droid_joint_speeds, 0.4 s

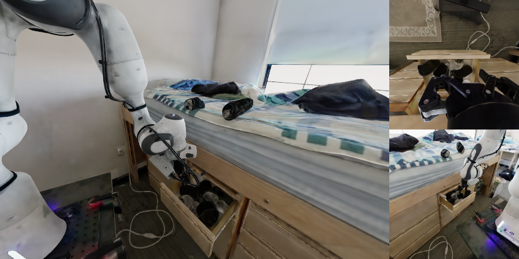R joints -5 20 5 -145 1 170 -14, 478 12 -373, 8 3 -100, -20 98 1, 88. Camera 253 -428 120, 52 76 -39, 84 -54 6

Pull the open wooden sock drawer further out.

[0.04, 0.14, -0.05, 0.06, -0.03, 0.12, 0.01, 0.00]
